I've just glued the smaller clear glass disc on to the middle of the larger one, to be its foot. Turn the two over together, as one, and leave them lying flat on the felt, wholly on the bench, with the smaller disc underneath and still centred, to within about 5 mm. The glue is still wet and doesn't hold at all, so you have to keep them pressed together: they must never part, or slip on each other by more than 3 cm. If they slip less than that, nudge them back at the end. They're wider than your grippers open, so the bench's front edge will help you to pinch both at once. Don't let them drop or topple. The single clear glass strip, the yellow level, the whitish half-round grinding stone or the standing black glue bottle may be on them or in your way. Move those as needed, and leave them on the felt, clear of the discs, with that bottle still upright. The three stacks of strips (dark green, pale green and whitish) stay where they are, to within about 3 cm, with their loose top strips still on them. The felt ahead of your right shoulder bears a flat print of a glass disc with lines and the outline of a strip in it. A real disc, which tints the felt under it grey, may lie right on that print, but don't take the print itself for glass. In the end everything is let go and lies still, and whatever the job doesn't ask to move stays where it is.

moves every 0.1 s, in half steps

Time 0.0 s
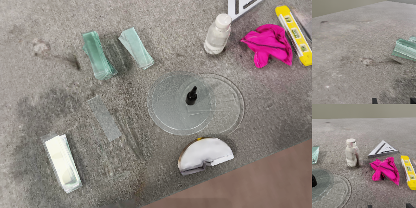C569 R598637297467557575591499541062e593619207 L394640295530558576593502462062e406622210

R487506501489506502500
R476510500479512505500
R457516501468518504500
R447520499459526505500
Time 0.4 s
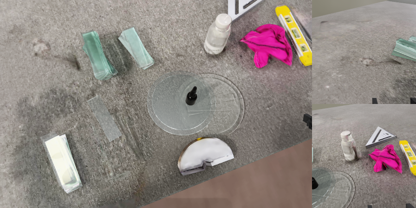C569 R592640297473569567596512527062e593619211 L394640295530558576593502462062e406622210

R434520497457528501500
R430524492456532500500
R419522486457532499500
R413520484460534498500e496470605
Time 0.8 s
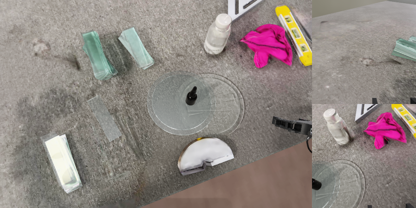C569 R575646293485588545598519495062e593616228 L394640295530558576593502462062e406622210

R402520479462536498500e480468606
R402520472464538496500
R393518468470536498500
R396516463472536497500e465446590
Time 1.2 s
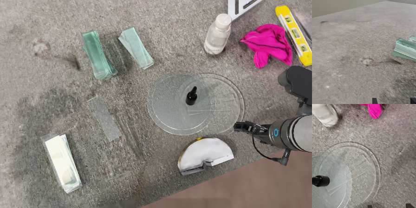C569 R554652286496597522590513459062e587608248 L394640295530558576593502462062e406622210

R394516459477536498495e445460581
R393516460481534499495
R388518454482532502500
R388518450483534503500
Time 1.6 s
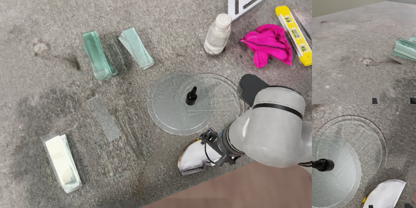C569 R532656277501600507574505433058e572604260 L394640295530558576593502462062e406622210

R396516450488530503500
R403516453490528503500
R424512462492522501500e445494512
R442508471494514501500e463484513
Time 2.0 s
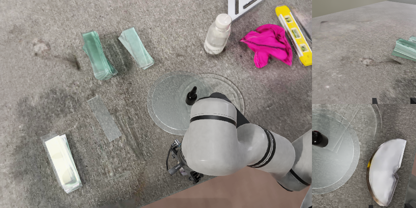C569 R515659268500600500558500419058e558605263 L394640295530558576593502462062e406622210

R472502487499506502500
R491500496
hold
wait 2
R497524500
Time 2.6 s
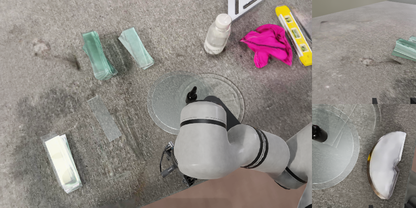C569 R513660267500600500557500418058e557604263 L394640295530558576593502462062e406622210

R497548500
R502556501
R503552502e527496500
R513530507e532480510
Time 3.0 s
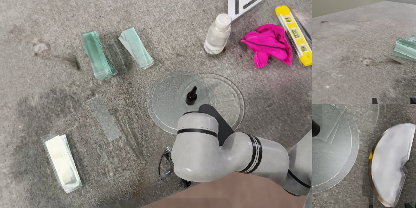C569 R513670267499600500558500418058e561606262 L394640295530558576593502462062e406622210

R524510517
R526502519
R524500517
R524500517
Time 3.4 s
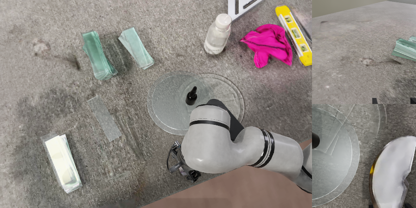C569 R517671271499600500558500418058e567604262 L394640295530558576593502462062e406622210

R524500517e525482506
R529500521e531478505
R539500528
R549500535
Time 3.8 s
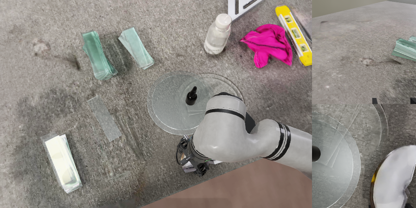C569 R523671275498600500558501419059e573601262 L394640295530558576593502462062e406622210

R556500538
R558500539
R559502537
R564502541501504496500
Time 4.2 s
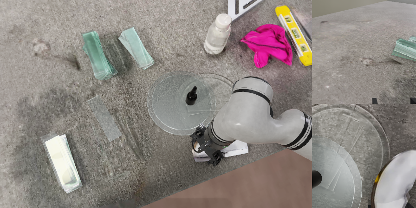C569 R532670281497600499559501419061e580598261 L394640295530558576593502462062e406622210

R564502541502504494500
R566502542502504494505
R500500500500500500500
R500500500500500500500
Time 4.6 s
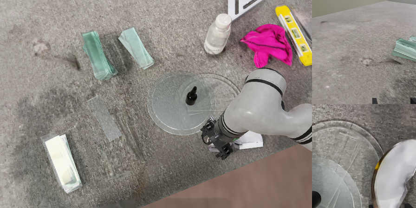C569 R535670283498600499558500419057e582597260 L394640295530558576593502462062e406622210

R477502488495486507500
R508500506
R497500498500500500514
hold
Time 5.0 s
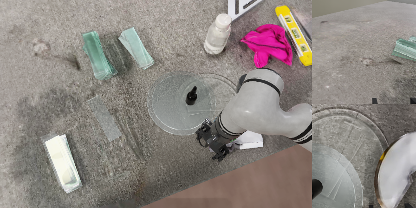C569 R534670283496600498560500420059e582597260 L394640295530558576593502462062e406622210

R500500500500500500496
R500500500500500500495
hold
hold
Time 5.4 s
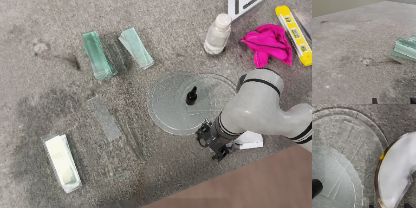C569 R534670283496600498560500420057e581598260 L394640295530558576593502462062e406622210

hold
R487498491502512497500
R471496482503524495500
R471496489502534497494
R483496503501546496494
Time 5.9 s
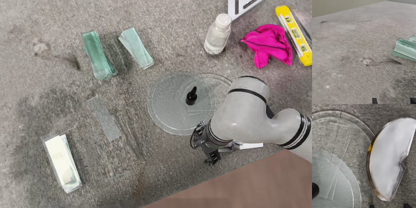C569 R530670281499600500540500408053e577599261 L394640295530558576593502462062e406622210

R496498517500554497494
R500498524500558500500
R505500528500558500500
R505500528500556500500
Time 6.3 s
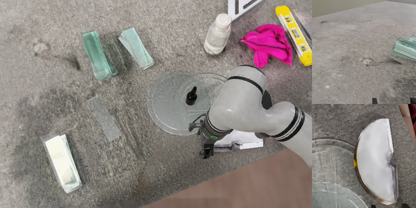C569 R530670286500600500498500400049e575600262 L394640295530558576593502462062e406622210

R508500523500548500500
R512500521500540500500
R518500513500524500500
R522500504500512500500
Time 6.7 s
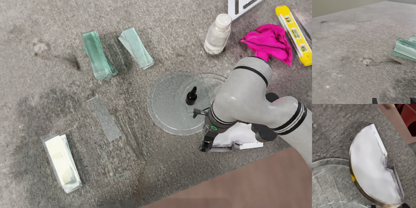C569 R533670289500600500474500403049e575601261 L394640295530558576593502462062e406622210

R525500493500500500500
R522500486500490500500
R523500482501482498500
R524500480500478497500
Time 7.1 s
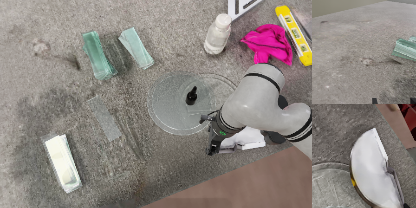C569 R536669287499600501484501401049e579601259 L394640295530558576593502462062e406622210

R524500480498478499500
R526500481498480499500
R527500483500480497500
R527500483500478497500
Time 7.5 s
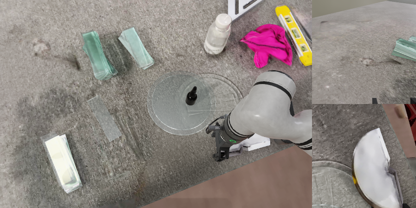C569 R539669284499600501498501400049e583601258 L394640295530558576593502462062e406622210

R528502485498478499500
R528502485498480499500
R531500491500484497500e530484489
R532500496501486498500e530482489
